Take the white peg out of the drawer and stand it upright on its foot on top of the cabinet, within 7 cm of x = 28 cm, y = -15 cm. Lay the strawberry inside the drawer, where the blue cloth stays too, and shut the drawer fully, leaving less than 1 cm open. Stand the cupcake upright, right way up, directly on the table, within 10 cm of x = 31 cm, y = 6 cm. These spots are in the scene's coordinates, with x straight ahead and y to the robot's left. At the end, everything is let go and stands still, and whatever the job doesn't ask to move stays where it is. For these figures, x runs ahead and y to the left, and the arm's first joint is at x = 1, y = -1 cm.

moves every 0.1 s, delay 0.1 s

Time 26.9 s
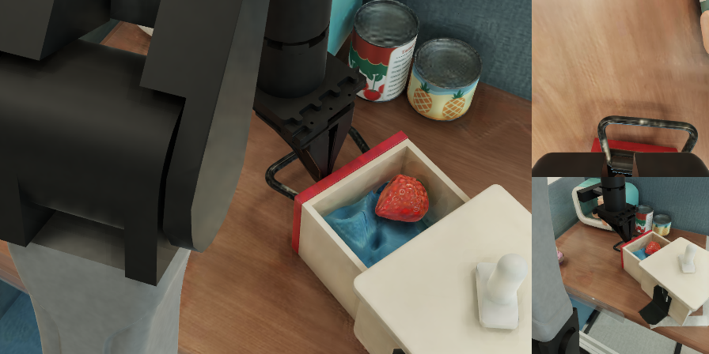C557 R516636339500600494573504568000

R531496465488501485500
R532494466489501485500
R530491470490500487500
R522490480494499490500
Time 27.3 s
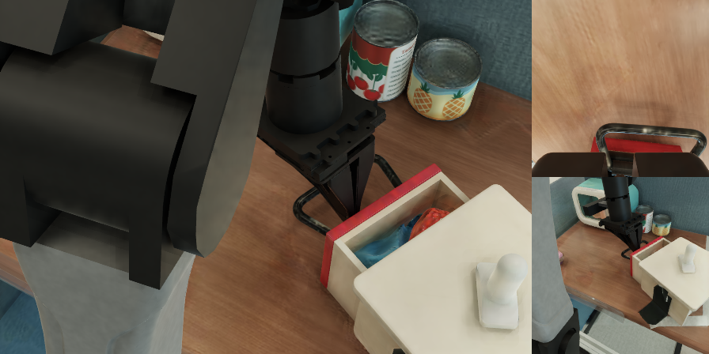C557 R522638330511598482574504567000

R519489484496499492500
R518488485497499493500
R517488486498499493500
R516488488499499494500
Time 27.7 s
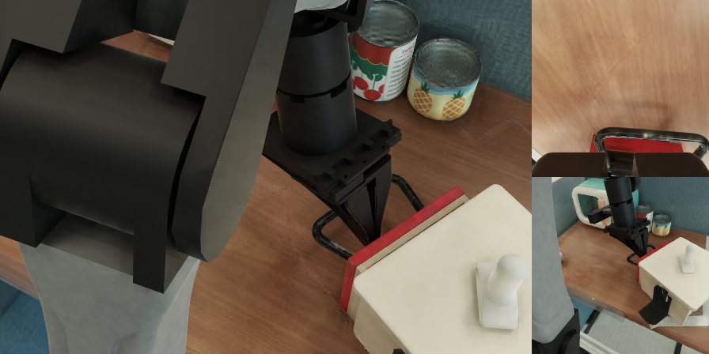C557 R526639325516596475574505567000

R514488490500499495500
R513488491502500496500
R513487491502500496500
R512487491502500497500
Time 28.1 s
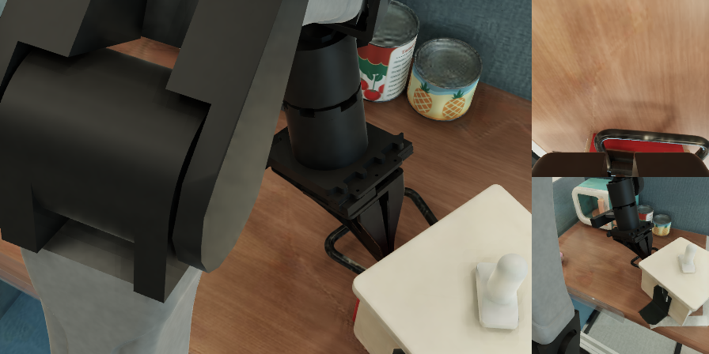C557 R528639322518595473573506568000

R511487493502500497500
R510488495503500496500
R508487497503500496500
R507487497502500497500
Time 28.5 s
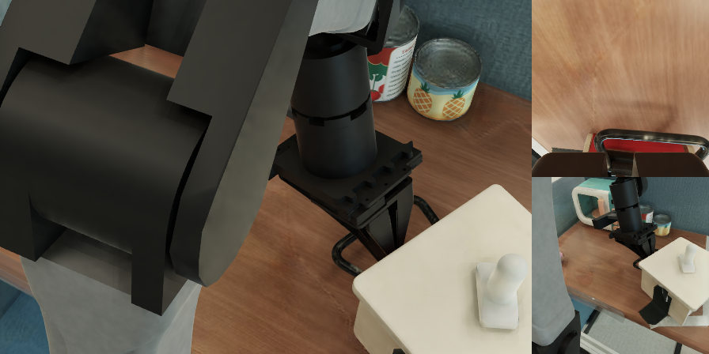C557 R529639320517595473574506567000

R507488498502500497500
R507488499502500496500
R507488499502500497500
R507489499502500497500
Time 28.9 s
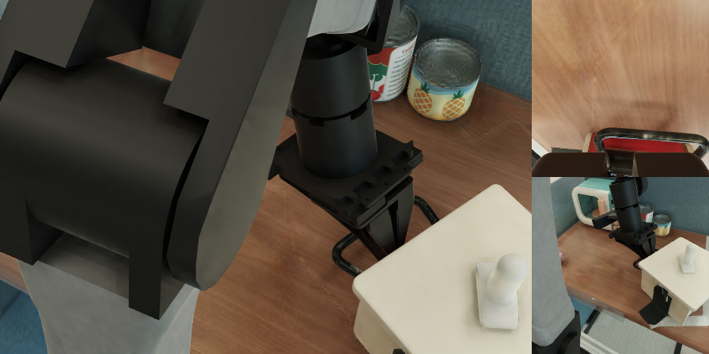C557 R529638320518595474574505568000

R506491498
R505494498
R505495498
R505496498
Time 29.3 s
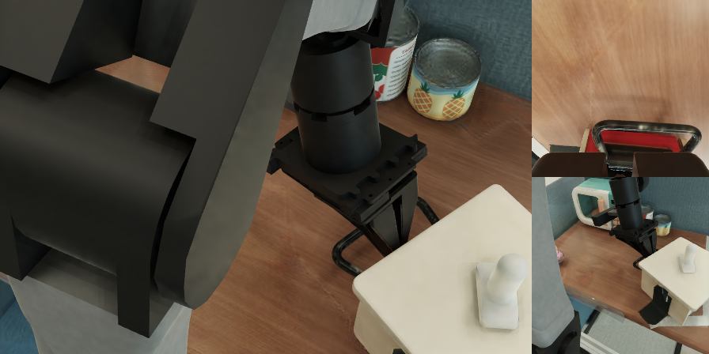C557 R530637320518595476573503568000

R505497498
R505497498
R504497498
R504497498
R504497498
R504497498
R504497498
R504497498
R504497498
R497494503501501499500
R491491509504502500500
R476481516509505504500
R460474523514507507500
R445468526521509511500
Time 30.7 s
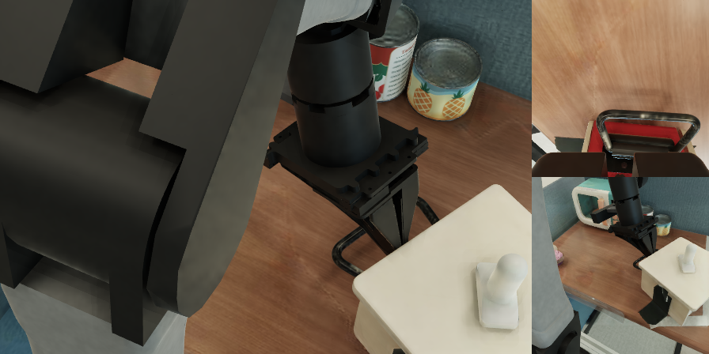C557 R529632320519595476575502566000

R435465525524510515500
R427466524526510520514
R423468523526510523505
R423477522524509525506
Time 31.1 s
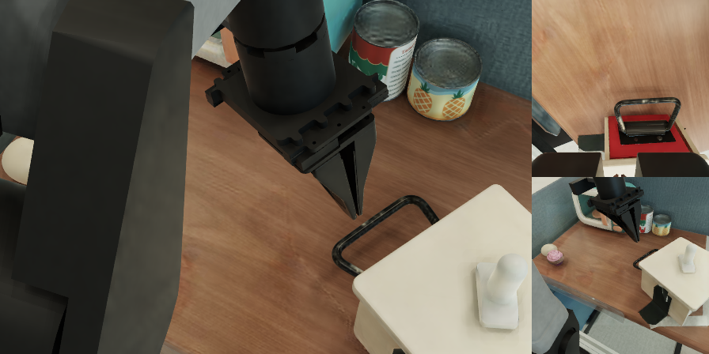C557 R518617322518598493580490560005

R424484521522508525500
R430491518517507524507
R429498515516506524513
R427504514517506525513
